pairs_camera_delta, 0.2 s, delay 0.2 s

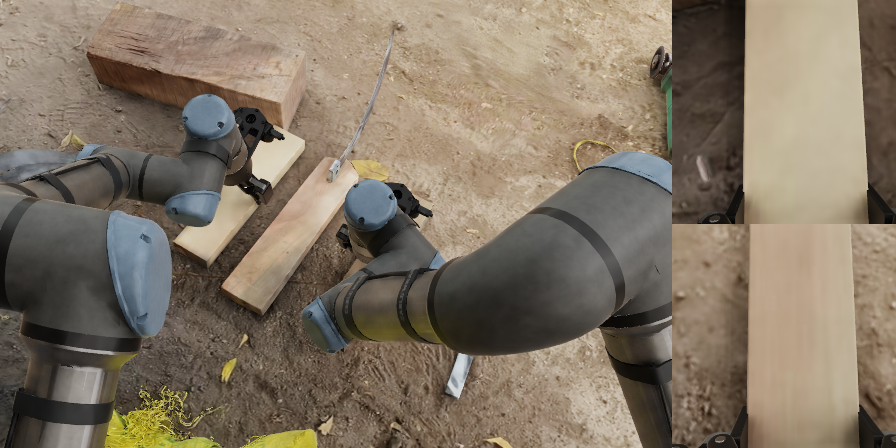R 74 72 1314, 9 33 94, 86 46 -24, 68. L -178 -64 1382, 6 32 95, 86 47 -21, 75. Camera 1160, 7 -54 -84

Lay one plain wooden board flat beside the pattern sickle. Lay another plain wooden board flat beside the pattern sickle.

R: position x=-3 y=+1 z=-5 rotation rx=+0.1 ry=+0.0 rz=+0.1 grip=-40 | L: position x=-3 y=+2 z=-6 grip=-40
